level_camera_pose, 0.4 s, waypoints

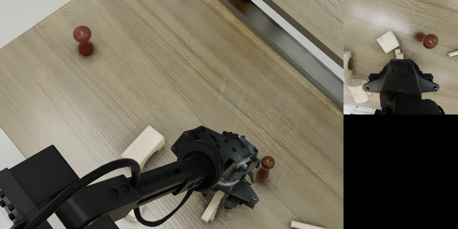R 66 724 212, 0 100 0, 85 0 -53, 25. Camera 750, 0 91 42, 100 0 0
R516681303500600500585500447025

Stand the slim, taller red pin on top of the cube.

R519667304499600499585500447037
